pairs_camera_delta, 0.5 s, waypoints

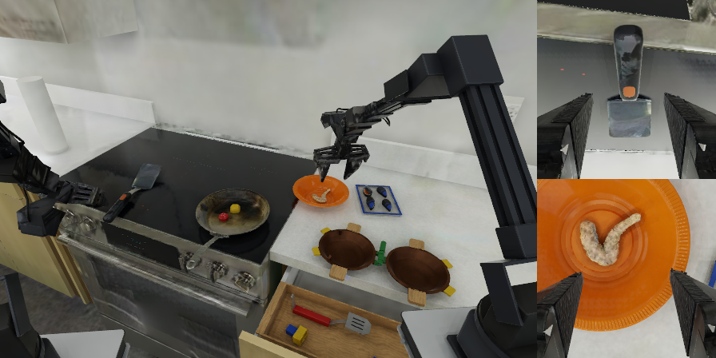R 190 -5 926, -6 58 81, 98 -10 15, 65. L -457 61 841, 11 37 92, -98 -12 17, 53. Camera 596, 0 -84 -54

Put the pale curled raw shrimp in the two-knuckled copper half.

R: position x=-31 y=-15 z=+3 rotation rx=+3.2 ry=-2.5 rz=-0.4 grip=+1 | L: position x=+0 y=+0 z=+0 rotation rx=-0.1 ry=+0.1 rz=+0.0 grip=+1
